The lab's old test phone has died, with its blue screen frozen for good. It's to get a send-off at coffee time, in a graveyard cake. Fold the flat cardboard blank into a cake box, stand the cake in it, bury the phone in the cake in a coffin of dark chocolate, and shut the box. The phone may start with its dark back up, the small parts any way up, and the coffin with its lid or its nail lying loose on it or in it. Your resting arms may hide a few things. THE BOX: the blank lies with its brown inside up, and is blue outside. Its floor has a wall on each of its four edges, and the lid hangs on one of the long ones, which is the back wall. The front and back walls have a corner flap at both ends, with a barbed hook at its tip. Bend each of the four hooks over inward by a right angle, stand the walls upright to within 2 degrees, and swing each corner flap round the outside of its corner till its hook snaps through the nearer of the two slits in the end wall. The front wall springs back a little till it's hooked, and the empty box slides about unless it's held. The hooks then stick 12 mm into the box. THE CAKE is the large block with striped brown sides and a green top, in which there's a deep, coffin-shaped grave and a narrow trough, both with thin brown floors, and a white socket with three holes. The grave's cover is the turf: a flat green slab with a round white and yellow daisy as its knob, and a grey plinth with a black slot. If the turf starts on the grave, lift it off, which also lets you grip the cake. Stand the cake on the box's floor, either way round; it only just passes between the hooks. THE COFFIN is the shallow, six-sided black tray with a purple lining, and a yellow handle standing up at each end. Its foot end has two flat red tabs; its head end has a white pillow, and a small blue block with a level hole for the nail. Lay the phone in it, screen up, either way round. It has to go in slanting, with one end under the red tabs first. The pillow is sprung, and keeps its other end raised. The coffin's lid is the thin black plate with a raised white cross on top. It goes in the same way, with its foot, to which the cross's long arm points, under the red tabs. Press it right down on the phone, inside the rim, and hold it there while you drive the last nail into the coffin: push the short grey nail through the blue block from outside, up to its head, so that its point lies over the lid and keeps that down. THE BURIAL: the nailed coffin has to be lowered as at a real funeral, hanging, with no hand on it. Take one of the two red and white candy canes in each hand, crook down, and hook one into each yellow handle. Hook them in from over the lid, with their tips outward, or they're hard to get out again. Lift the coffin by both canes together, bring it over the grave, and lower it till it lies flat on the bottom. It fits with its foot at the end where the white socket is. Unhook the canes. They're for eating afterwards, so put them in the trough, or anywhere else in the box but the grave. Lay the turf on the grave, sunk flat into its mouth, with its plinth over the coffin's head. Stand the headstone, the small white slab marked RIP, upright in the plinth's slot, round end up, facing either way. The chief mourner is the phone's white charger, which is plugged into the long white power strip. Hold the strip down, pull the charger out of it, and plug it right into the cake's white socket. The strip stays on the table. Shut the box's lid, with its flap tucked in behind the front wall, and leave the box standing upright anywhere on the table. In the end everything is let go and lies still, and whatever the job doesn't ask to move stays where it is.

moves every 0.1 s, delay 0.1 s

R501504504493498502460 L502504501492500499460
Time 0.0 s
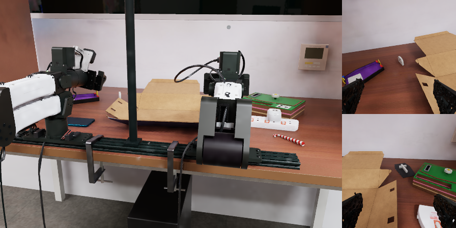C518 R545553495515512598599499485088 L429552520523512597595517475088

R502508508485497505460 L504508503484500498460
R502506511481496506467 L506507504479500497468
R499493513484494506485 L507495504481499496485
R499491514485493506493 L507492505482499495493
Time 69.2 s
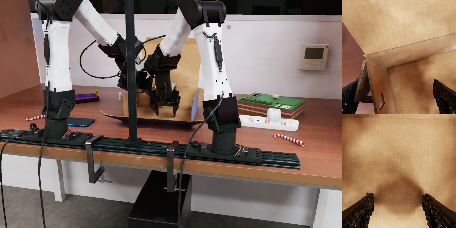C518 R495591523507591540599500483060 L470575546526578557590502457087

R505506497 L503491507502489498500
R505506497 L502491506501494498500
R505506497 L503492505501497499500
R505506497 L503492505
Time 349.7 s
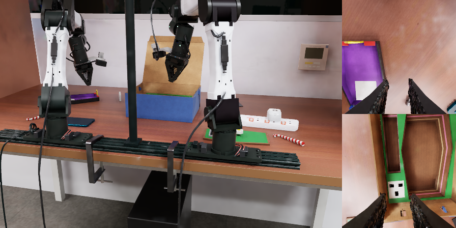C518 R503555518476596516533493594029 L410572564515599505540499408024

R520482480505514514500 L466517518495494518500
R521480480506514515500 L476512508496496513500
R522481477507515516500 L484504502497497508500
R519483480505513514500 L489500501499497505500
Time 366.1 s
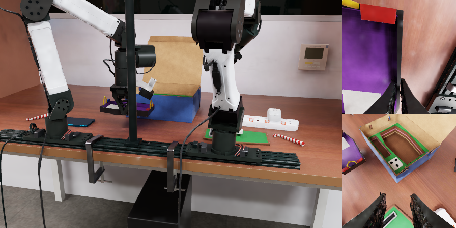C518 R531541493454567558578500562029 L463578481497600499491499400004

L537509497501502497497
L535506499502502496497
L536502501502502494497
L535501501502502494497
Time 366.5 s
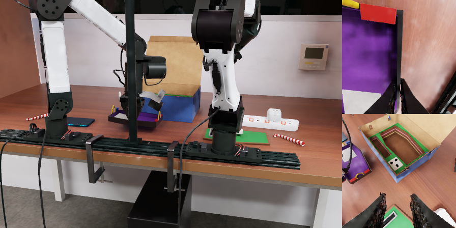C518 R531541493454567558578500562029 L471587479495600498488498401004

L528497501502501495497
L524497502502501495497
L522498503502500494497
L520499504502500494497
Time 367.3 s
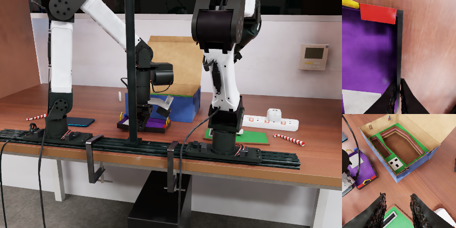C518 R531541493454567558578500562029 L476592479497600499487499401004

L509502500
L506501499
L505500498
L505500498
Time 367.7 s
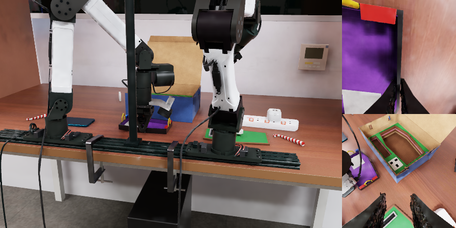C518 R531541493454567558578500562029 L477592480499600500487500401004

L504500498
L504500498
L504500498
L504500498
L504500498
L504500498
L503500499
L503500499
L503500499
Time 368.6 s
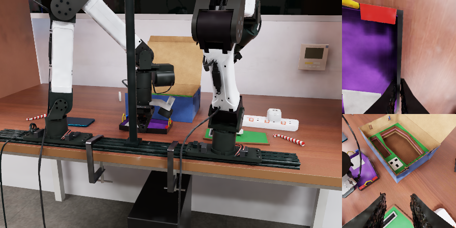C518 R531541493454567558578500562029 L478593479499600500488500401004

L503500500
L503500500
L503500500
L503500500
L503500500
L503500500
L502500500
L502499500
L502500500
L502499500500501500519
L502499500500501500519
L502499501500500499513
L502500504
L502500504
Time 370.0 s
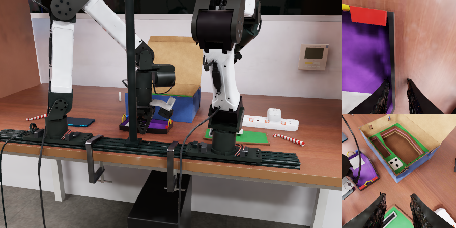C518 R531541493454567558578500562029 L478593478499600499486499401021

L502499504
L502499504
L502500504
L502500504
L502499504
L502500504
L502500504
L501500504
L502500504
L502500504
L502500504
L501500504
L502499504
L502500504
L502491506501500499540
L502482507501500500540
L501468507502499499540
L505454508502498497528
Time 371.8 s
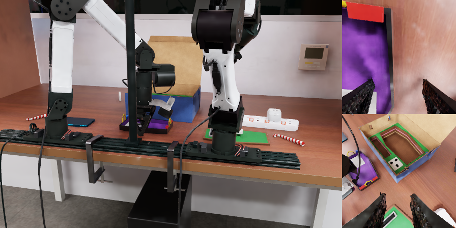C518 R531541493454567558578500562029 L476591477495600498486497401072

L502455511504489494516
L498459515506481492500
L490468515507475493500
L486473515507472494500
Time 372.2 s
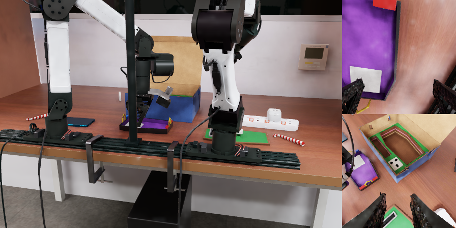C518 R531541493454567558578500562029 L475582479496600500498499400087

L482478513507470495500
L476482512506469497500
L474486511505469498500
L475486511505469498500
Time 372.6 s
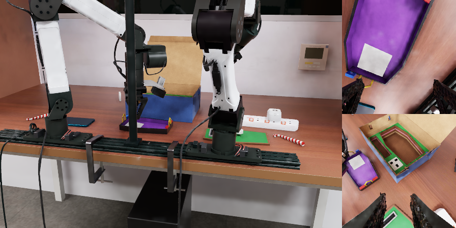C518 R531541493454567558578500562029 L470578482499600504522504403087

L475487511505469498500
L475488511506469498500
L474489511506469498500
L474489510506469498500
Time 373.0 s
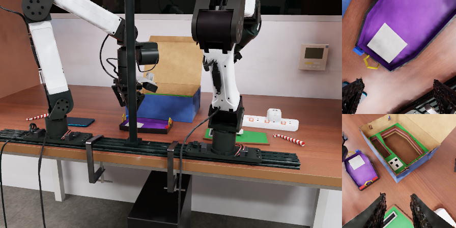C518 R531541493454567558578500562029 L463576485497600507552507415087

L473490510506469498500
L474490510506470498500
L473491510506470499500
L473491510506470499500
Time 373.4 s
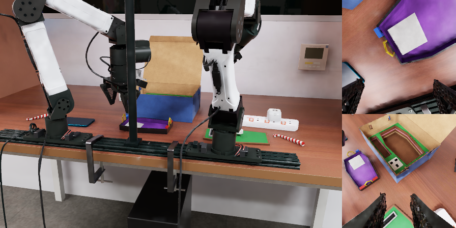C518 R531541493454567558578500562029 L456574488495599509575510434087

L473492510506469499500
L473492509507469498500
L473493509507470499500
L473493509506470499500
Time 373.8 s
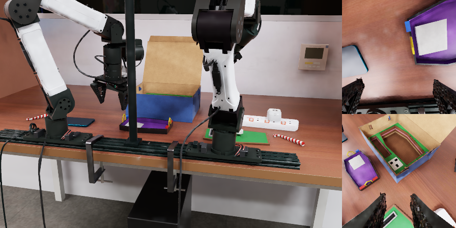C518 R531541493454567558578500562029 L450574491493599511589511456087

L473494509506470499500
L472494508506470499500
L472494507506470499500
L472495507506471500500
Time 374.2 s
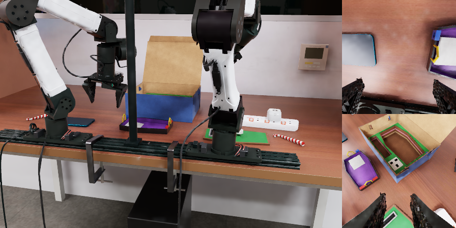C518 R531541493454567558578500562029 L443573493490599512598512484087

L472496507506471500500
L472496507506471500500
L472496507507471500500
L472496506507471500500
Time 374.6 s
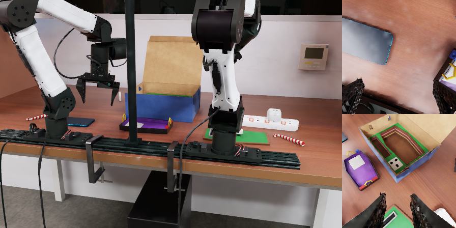C518 R531541493454567558578500562029 L435573497486598512598511517087

L472497505506471500500
L472497506506471500500
L473497506506471501500
L473497505506471501500
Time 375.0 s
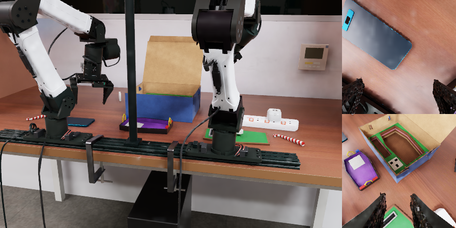C518 R531541493454567558578500562029 L427574499483598511589511545087

L473498505506471501500
L473499505506471501500
L474500506507472501500
L474501507507472501500
